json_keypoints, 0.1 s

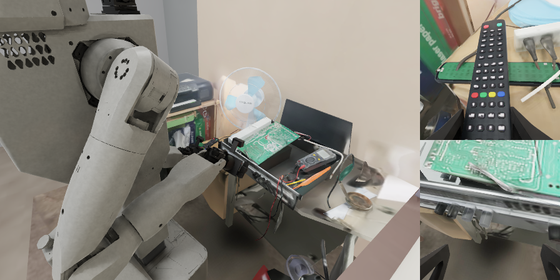R 353 -248 80, 78 0 -63, -2 -100 -2, 89. L 556 153 -134, 89 20 -42, 13 -97 -19, 44. Camera -240 -600 638, 64 55 -54, 65 -76 0
{"right": {"points": [259.3, -248.1, 154.8, 353.8, -193.4, 81.0, 351.9, -302.1, 78.3]}, "left": {"points": [449.9, 128.5, -84.3, 560.5, 121.6, -140.5, 552.0, 184.2, -128.1]}}

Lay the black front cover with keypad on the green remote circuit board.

{"right": {"points": [258.4, -247.2, 152.8, 352.9, -192.6, 79.0, 351.1, -301.3, 76.3]}, "left": {"points": [454.5, 132.9, -87.0, 562.8, 148.6, -137.3, 559.8, 168.0, -133.6]}}
